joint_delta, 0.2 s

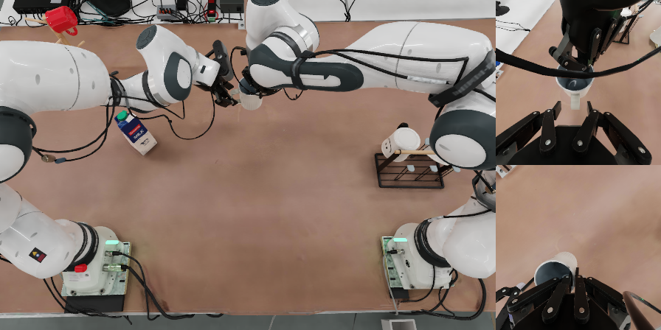R joints 41 26 8 -91 -3 117 84, 458 -22 226, 0 -1 -100, -56 -83 1, 7. L joints -34 12 -9 -126 -45 158 74, 466 71 209, 11 -52 -84, -97 -23 1, 60. Camera -102 18 1036, 36 0 -93, -1 -100 -1

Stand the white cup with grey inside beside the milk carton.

R500500500500500500500493 L498500497500494512503500
